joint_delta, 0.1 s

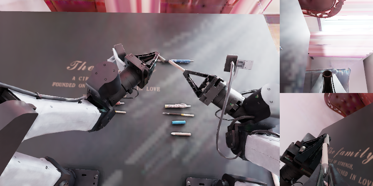R joints -6 79 11 66 -57 48, 297 -119 175, 62 78 -1, 51 -42 -75, 9. L joints -32 98 28 67 8 -90, 359 -21 166, 76 -64 -4, 4 -2 100, 9. Camera 59 -11 557, 41 6 -91, 7 -100 -3

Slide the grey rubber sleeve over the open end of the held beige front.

R500500500500500500491 L499499507511499500496
